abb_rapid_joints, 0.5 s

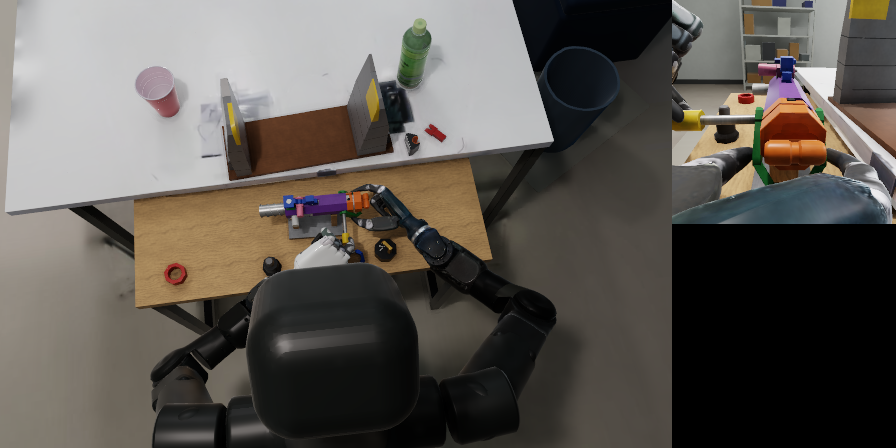R joints -29 -36 54 10 32 -6 -12, 445 -86 46, 5 100 -1, 100 -5 2, 53, tips -19 89 159, -25 160 173, -25 101 110, -42 106 103, -57 111 98. L joints -20 19 -51 -6 118 7 13, 366 -59 63, 68 -50 -53, -7 -77 64, 15, tips 7 96 164, 3 128 176, 26 102 112, 42 102 104, 58 110 101. Camera 7 -12 1219, 32 -2 -95, -11 -99 -1
T_ROB_R: MoveAbsJ [-29.0,-35.8,53.8,10.1,32.4,-6.0,-12.2], vmax, fine, tool0;
T_ROB_R: g_MoveTo 53.0;
T_ROB_R: Set_thumb [-19.3,88.5,158.6];
T_ROB_R: Set_index [-24.8,159.8,172.8];
T_ROB_R: Set_middle [-24.8,100.7,109.6];
T_ROB_R: Set_ring [-41.7,105.6,103.0];
T_ROB_R: Set_little [-57.1,111.3,97.9];
T_ROB_L: MoveAbsJ [-19.9,19.0,-50.8,-6.0,118.1,7.5,12.8], vmax, fine, tool0;
T_ROB_L: g_MoveTo 14.7;
T_ROB_L: Set_thumb [6.5,96.3,163.6];
T_ROB_L: Set_index [3.3,128.3,176.2];
T_ROB_L: Set_middle [25.9,101.9,112.2];
T_ROB_L: Set_ring [42.1,102.5,103.6];
T_ROB_L: Set_little [57.8,109.6,101.0];

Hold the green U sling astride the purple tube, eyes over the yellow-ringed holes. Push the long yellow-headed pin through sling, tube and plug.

T_ROB_R: MoveAbsJ [-28.7,-35.6,53.5,10.3,32.1,-6.2,-11.7], vmax, fine, tool0;
T_ROB_R: g_MoveTo 6.6;
T_ROB_R: Set_thumb [-19.3,88.0,158.7];
T_ROB_R: Set_index [-24.7,160.5,172.8];
T_ROB_L: MoveAbsJ [-21.7,18.4,-49.7,-3.0,116.9,7.6,13.8], vmax, fine, tool0;
T_ROB_L: g_MoveTo 0.0;
T_ROB_L: Set_thumb [6.6,96.2,163.6];
T_ROB_L: Set_index [3.3,128.2,176.2];
